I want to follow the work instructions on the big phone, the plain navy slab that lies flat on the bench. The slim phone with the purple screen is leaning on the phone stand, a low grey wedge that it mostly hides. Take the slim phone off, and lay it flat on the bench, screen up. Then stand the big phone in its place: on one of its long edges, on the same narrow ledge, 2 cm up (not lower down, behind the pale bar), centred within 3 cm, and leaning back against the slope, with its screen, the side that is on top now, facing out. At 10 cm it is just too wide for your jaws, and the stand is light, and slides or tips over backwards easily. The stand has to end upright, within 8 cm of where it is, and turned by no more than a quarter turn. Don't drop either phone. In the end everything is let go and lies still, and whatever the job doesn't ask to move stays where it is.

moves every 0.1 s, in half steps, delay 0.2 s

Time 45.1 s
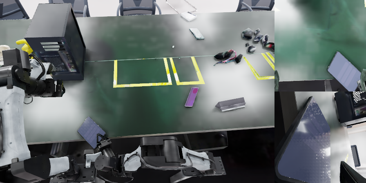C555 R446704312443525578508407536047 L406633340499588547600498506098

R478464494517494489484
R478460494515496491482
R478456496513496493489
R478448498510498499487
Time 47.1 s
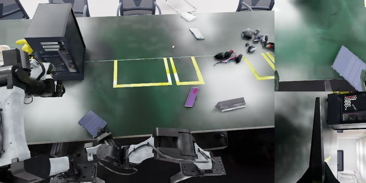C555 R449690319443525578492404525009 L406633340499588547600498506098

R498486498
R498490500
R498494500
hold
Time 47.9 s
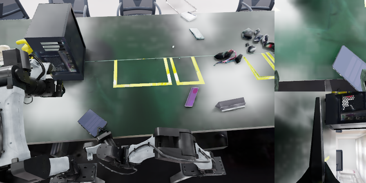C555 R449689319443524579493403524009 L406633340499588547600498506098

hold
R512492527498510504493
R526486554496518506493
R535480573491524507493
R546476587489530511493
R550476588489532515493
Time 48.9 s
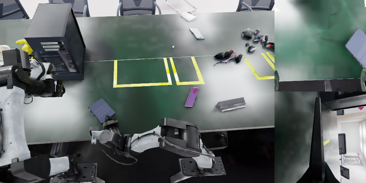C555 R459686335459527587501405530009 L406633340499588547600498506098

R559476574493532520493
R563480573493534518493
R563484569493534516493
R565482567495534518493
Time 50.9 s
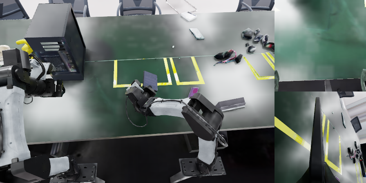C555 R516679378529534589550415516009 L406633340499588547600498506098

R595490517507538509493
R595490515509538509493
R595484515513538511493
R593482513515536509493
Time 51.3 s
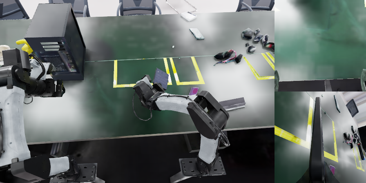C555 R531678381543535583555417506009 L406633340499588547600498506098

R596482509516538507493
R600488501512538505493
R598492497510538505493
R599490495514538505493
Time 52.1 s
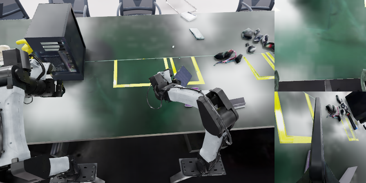C555 R559676384566533567560423479009 L406633340499588547600498506098

R596492477512536497493
R598494473512536497493
R596494471514536497493
R595496467512536495493
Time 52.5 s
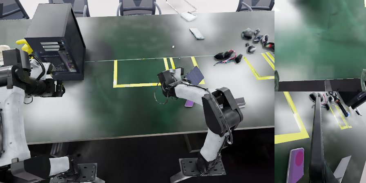C555 R572674383576532557557427464009 L406633340499588547600498506098

R595502461510536495493
R595504457511536493493
R591504454511536493493
R592506448509536491493
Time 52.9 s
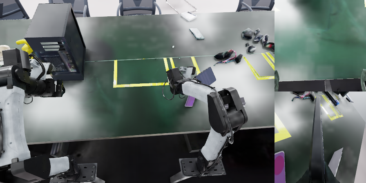C555 R586672381584530545552431449009 L406633340499588547600498506098

R592508446511536491493
R586508448509534491493
R586510444509534491493
R586512442511534491493
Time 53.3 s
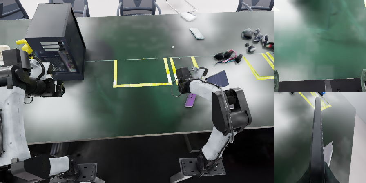C555 R599672376591527532542436436009 L406633340499588547600498506098

R580514442509532489493
R576520449511530489493
R569526455513526491493
R561530458507524490493
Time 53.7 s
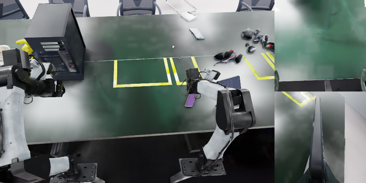C555 R612673371595525519530442424009 L406633340499588547600498506098

R541540463497516492493
R522546471495510492493
R512554475488506493493
R512558475482506495493
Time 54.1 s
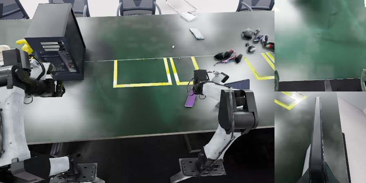C555 R620674369597523513523453414009 L406633340499588547600498506098

R512560475480506495493
R512552475480506495493
R510552475480506495493
R510552475480504495493
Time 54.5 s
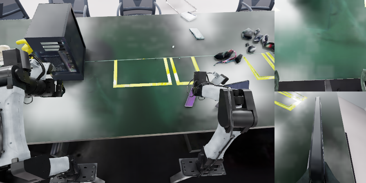C555 R620677369597522514522457413009 L406633340499588547600498506098

R510556475482504495493
R510556473478506496493
R510552473476506496493
R510544475480506497493
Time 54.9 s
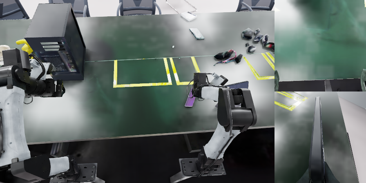C555 R621679370597521514522458412009 L406633340499588547600498506098

R508536476484504497493
R508536476484504497493
R508536476482504497493
R508538474480504497493
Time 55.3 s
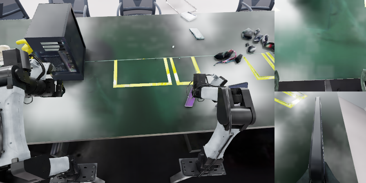C555 R621681369597522514522457412009 L406633340499588547600498506098

R508532478484504497493
R505520484488504495493
R503506492494502496493
R500498496
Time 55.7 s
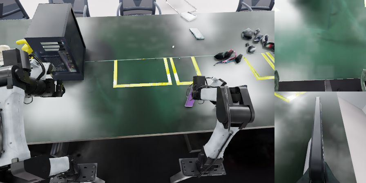C555 R622685367597522511521452415009 L406633340499588547600498506098

hold
hold
hold
hold
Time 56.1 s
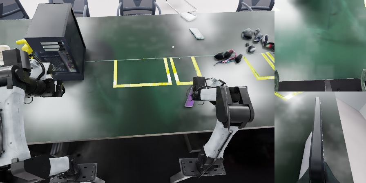C555 R622685366597521510519449416009 L406633340499588547600498506098

hold
R498510500
R498518498504500500493
R498526498504500500493
R496528496504500500493
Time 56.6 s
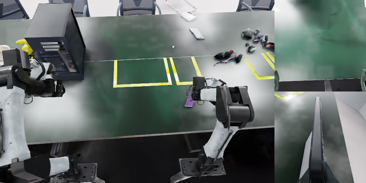C555 R622686366597520510519451415009 L406633340499588547600498506098

R496520498
R496516498
R498514500
R498514500
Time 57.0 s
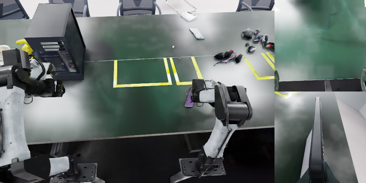C555 R622689365597520510519451415009 L406633340499588547600498506098

R496514498
R498512498
R498512498
R498510498
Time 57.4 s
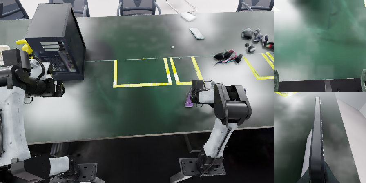C555 R622691365597520510519452414009 L406633340499588547600498506098

R498508498
R498506500
R498504500
R498504500
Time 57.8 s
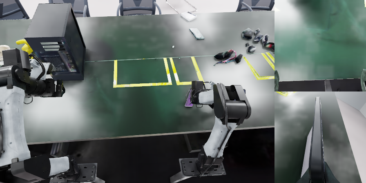C555 R622692365597520510519452414009 L406633340499588547600498506098

R498504500
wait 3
R498502502
R498504502
R498504504
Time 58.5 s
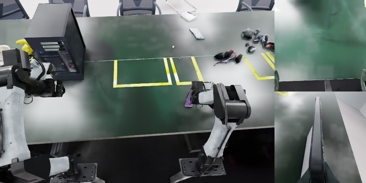C555 R622692365597520510519452414009 L406633340499588547600498506098

R500504504
R500506504
R500506504
R500506504
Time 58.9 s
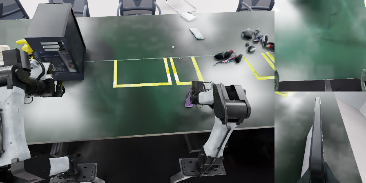C555 R622692365598519510518453414009 L406633340499588547600498506098

R500506504
R500506504
R498506504
R498506504
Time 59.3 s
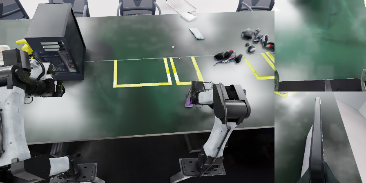C555 R622692365598519510518453414009 L406633340499588547600498506098

R500506504
R500506504
R498506504
R498504504
R500504504
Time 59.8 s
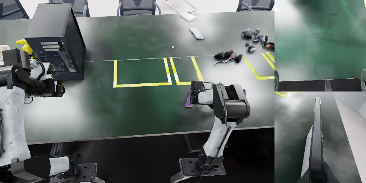C555 R622692365598519510517452414009 L406633340499588547600498506098

R500504504
R498504504
R498504504
R500504504
R500504502
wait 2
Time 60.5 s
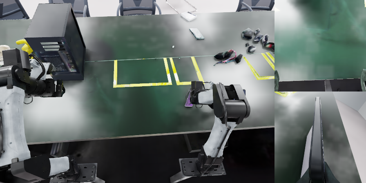C555 R622692365598519509517452414009 L406633340499588547600498506098

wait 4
R500500504
R498498504
R498496506
R500494506
R500492504
R500492504
R500492502
R500490500
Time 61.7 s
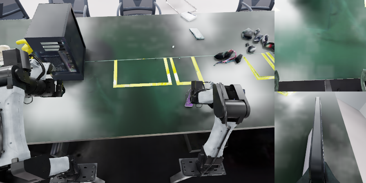C555 R622692365597520510519452414009 L406633340499588547600498506098

R500492500
R502490500
R502492500
R500492500
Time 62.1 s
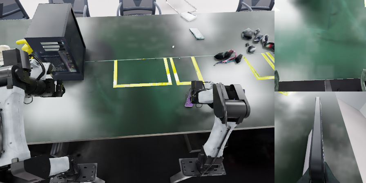C555 R622692365597520510519451415009 L406633340499588547600498506098

R500492500
R500492500
R502492500
R500492500
R500492502
R500494502
R500494500
R500494500
R500494500
R502494500
R502494500
R500494502
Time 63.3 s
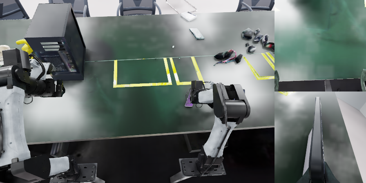C555 R622692365597520510519452414009 L406633340499588547600498506098

R500494502
R500494500
R500496500502502498514
R500500500
hold
R500500496498502498489
R500500494496502498492
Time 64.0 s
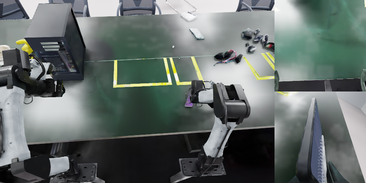C555 R622692366597521511519454413021 L406633340499588547600498506098

R500498494
R500498494496502496506
R502496496496502496505
R500496494496502496508
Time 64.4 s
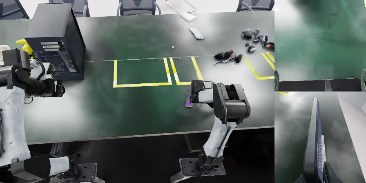C555 R622692366597521510519454413014 L406633340499588547600498506098

R500494494496502496506
R500494496496502496513
R498492496498502496511
R488488495498502496514
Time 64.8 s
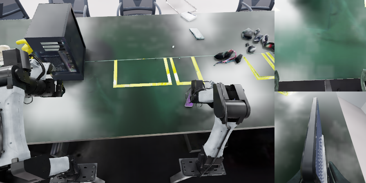C555 R622692366597522510519454413025 L406633340499588547600498506098

R476486494498502496510
R452478497504500496509
R436470497512502495505
R436466497522502496500
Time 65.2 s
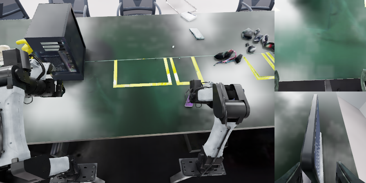C555 R619692364597523509520447418043 L406633340499588547600498506098

R444470500532504494500
R455482485528504494500
R460488477524504496500
R462486473522502496500
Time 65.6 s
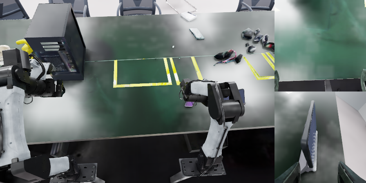C555 R609685362597523509520445419046 L406633340499588547600498506098

R464486473520502497500
R475500482516502499500
R488510495514502501500
R496514500506502500500
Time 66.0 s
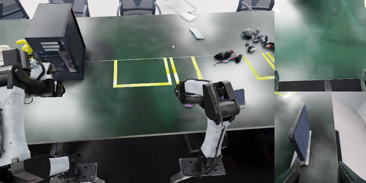C555 R604680357598520509518448416046 L406633340499588547600498506098

R498514500
R498512500
R498512500494498498500
R498512500494498498500
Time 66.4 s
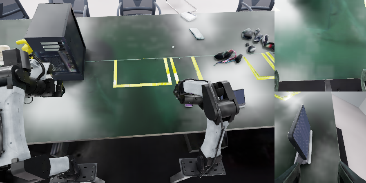C555 R602679357597521509518456412046 L406633340499588547600498506098

R498510500494498498500
R498506500
hold
hold
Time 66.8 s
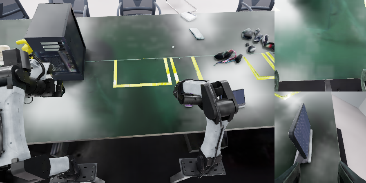C555 R602681357597521509518454413046 L406633340499588547600498506098

hold
hold
hold
hold
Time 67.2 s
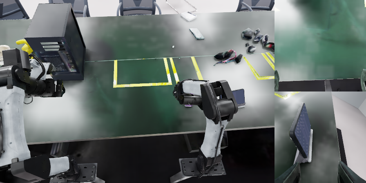C555 R602681357597521509518454413046 L406633340499588547600498506098

hold
hold
hold
hold
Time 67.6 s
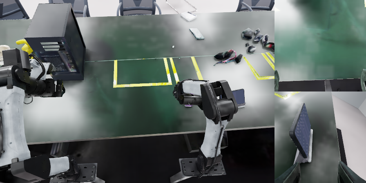C555 R602681357597521509518454413046 L406633340499588547600498506098

hold
hold
hold
hold
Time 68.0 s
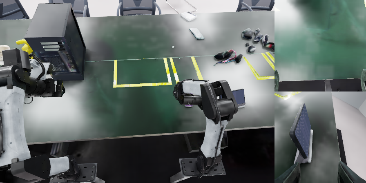C555 R602681357598520509518454413046 L406633340499588547600498506098

done
